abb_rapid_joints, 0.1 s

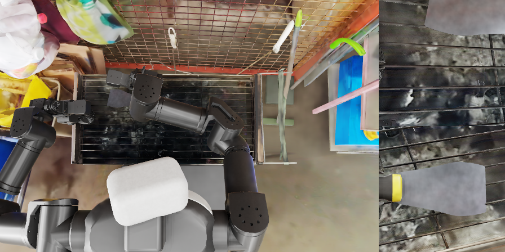R joints -59 0 73 -86 17 87 75, 411 89 94, -5 21 -98, 98 -18 -9, 31. L joints 1 56 -12 -114 -14 25 -78, 354 285 56, 0 -38 -92, -100 0 0, 3. Camera 147 -92 1361, 13 0 -99, 0 -100 0
T_ROB_R: MoveAbsJ [-58.9,-0.3,72.9,-85.7,16.7,87.1,75.0], vmax, fine, tool0;
T_ROB_R: g_MoveTo 31.1;
T_ROB_L: MoveAbsJ [1.2,56.0,-11.8,-113.5,-13.8,25.2,-78.0], vmax, fine, tool0;
T_ROB_L: g_MoveTo 3.1;

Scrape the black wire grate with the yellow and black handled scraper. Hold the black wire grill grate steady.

T_ROB_R: MoveAbsJ [-52.2,-5.3,66.0,-91.7,13.1,81.4,67.8], vmax, fine, tool0;
T_ROB_R: g_MoveTo 0.0;
T_ROB_L: g_MoveTo 0.0;
